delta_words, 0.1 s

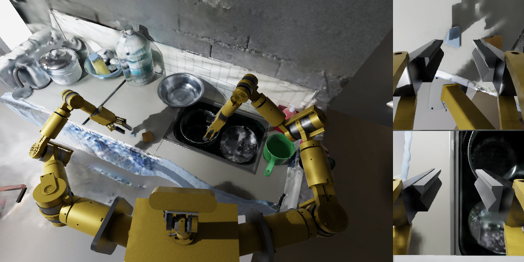R 66 987 608, -29 95 12, 40 0 92, 44. L -399 1114 710, 46 88 9, 87 -47 16, 38. Camera 1330, 1 84 54, 100 -1 0

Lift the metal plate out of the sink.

R right 65 down 47 away 60 tipnear 4 cw 3 tipleft 3 close 1 L right 0 open 2
